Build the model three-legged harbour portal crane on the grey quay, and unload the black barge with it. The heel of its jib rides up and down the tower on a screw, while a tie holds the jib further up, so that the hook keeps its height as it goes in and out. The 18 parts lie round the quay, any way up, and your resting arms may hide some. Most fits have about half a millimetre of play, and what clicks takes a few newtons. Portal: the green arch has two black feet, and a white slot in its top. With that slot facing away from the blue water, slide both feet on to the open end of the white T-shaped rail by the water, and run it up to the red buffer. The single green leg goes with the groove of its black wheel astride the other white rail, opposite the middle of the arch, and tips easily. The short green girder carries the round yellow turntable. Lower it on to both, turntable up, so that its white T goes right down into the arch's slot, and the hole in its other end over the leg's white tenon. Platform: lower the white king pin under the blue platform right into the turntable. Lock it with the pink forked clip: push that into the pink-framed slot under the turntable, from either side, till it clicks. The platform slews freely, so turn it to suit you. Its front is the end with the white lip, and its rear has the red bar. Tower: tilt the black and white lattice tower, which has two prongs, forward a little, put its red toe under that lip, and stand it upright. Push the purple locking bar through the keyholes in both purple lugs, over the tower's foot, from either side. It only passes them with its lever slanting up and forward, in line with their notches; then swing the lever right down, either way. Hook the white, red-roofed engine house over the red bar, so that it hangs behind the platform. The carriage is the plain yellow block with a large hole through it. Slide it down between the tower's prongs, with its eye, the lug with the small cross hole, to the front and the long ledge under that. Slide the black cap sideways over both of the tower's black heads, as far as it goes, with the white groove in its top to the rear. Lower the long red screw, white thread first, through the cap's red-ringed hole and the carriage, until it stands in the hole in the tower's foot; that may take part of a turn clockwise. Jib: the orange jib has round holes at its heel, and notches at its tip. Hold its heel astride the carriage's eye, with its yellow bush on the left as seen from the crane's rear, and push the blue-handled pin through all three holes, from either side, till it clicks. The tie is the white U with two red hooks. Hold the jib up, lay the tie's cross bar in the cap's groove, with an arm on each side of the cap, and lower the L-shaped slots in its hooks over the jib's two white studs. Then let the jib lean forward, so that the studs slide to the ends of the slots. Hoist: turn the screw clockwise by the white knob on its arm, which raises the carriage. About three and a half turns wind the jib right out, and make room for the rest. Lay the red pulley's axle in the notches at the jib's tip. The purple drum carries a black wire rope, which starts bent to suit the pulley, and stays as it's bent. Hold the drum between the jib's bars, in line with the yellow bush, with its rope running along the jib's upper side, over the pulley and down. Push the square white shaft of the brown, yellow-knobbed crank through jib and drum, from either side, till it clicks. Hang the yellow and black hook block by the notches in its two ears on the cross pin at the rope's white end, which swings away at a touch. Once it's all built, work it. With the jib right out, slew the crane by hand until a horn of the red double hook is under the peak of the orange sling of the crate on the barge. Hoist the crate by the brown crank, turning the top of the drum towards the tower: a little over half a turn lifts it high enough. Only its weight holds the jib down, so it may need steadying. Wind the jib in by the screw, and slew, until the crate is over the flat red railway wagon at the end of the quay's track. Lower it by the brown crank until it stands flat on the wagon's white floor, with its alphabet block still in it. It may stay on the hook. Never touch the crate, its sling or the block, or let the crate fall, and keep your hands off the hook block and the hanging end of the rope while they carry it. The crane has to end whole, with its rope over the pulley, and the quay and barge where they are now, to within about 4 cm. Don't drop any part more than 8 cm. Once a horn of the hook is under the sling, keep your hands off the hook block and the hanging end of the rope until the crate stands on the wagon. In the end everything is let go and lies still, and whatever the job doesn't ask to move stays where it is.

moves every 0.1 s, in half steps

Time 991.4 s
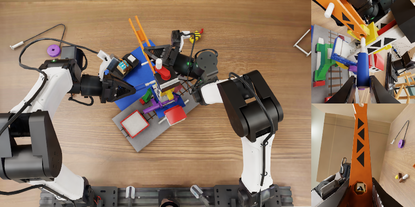C572 R487676354406487531492598518022 L479679323593536503530429437014

L498506502
L498504502
hold
hold
hold
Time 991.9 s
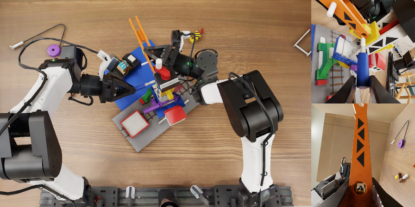C572 R487676354406487531492598518022 L479679323593537504531429436014

hold
L500496500
L500490500498498502490
L500492500
L500492500
L500492500
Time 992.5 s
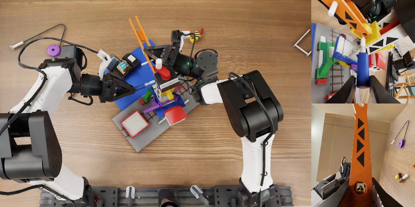C572 R487676354406487531492598518022 L479679323592538503532429438014

L500490500
L500490500
L502492498
L500492498
L500494498
hold
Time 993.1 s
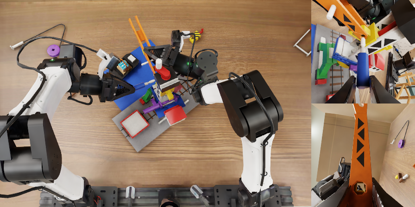C572 R487676354406487531492598518022 L479678323592538504532429437014

hold
hold
L500500500502500498490
hold
L500500498
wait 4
L504500496
L508502497500502498490
L510502497
L510504497
L508504497
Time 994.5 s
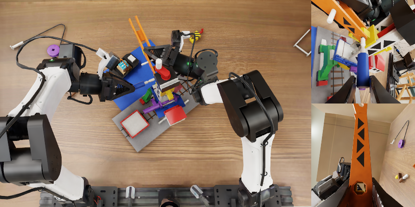C572 R487676354406487531492598518022 L479678324592538505532430436014

L510504495
L510506495
L512506495
L514506495
L515504493
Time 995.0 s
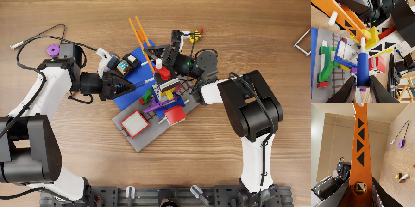C572 R487676354406487531492598518022 L479678324592538506533430436014

L515504493
L515504493
L513506493
L511506493
L511506493
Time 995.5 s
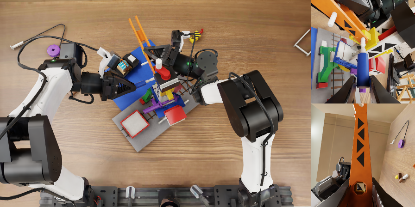C572 R487676354406487531492598518022 L480678324592538506533430436014

L511506493
L511506493
L511506493
L511504493
L508502495
L508502497
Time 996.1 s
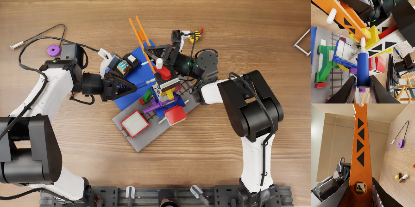C572 R488676354406487531492598518022 L480678324592538505532429437014

L506500496
L506500498
hold
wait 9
L502498504
L504498506
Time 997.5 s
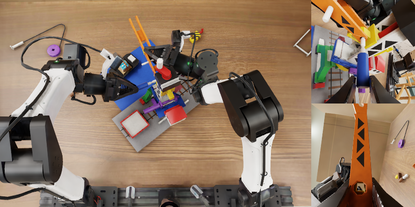C572 R488676354406487531492598518022 L481679323592538504532429437014

L507498509
L511498511
L509498509
L506498504
L504498504
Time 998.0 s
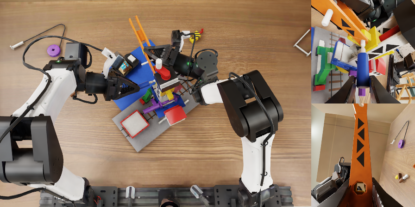C572 R487676354406487531492598518022 L482679324592539504532430437014

L504498504
L504498504
L502498504
L502498504
L502498504
